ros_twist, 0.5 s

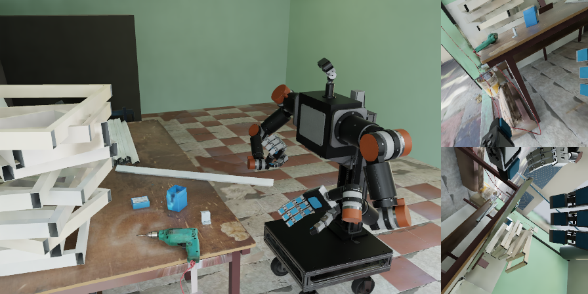R 318 -142 38, 87 41 -27, -23 -15 -96, 74, tips -100 -52 143, -121 -142 145, -95 -161 142, -66 -175 139. L 450 455 -18, 87 30 -39, 29 -95 -9, 145, tips -104 36 147, -157 206 127, -127 222 126, -95 235 127. Base. Head -22 36. Camera 1240 1698 856, -30 -89 -34, -95 32 0

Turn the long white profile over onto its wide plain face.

right_twist: {linear: {x: 0.000, y: -0.001, z: 0.004}, angular: {x: -0.05, y: -0.03, z: 0.03}}
right_gripper: {position: 0.076}
right_thumb: {thumb_x: 0.000, thumb_y: 0.000, thumb_z: 0.000}
right_index: {index_x: 0.000, index_y: 0.000, index_z: 0.000}
right_middle: {middle_x: 0.000, middle_y: 0.000, middle_z: 0.000}
right_ring: {ring_x: 0.000, ring_y: 0.000, ring_z: 0.000}
left_twist: {linear: {x: 0.003, y: 0.000, z: 0.011}, angular: {x: 0.00, y: -0.01, z: 0.00}}
left_gripper: {position: 0.144}
left_thumb: {thumb_x: 0.000, thumb_y: 0.000, thumb_z: 0.000}
left_index: {index_x: 0.000, index_y: 0.000, index_z: 0.000}
left_middle: {middle_x: -0.001, middle_y: 0.002, middle_z: -0.001}
left_ring: {ring_x: 0.000, ring_y: 0.000, ring_z: 0.000}
cmd_vel: {linear: {x: 0.000, y: 0.000}, angular: {z: 0.000}}
head: {pan: 0.00, tilt: 0.00}
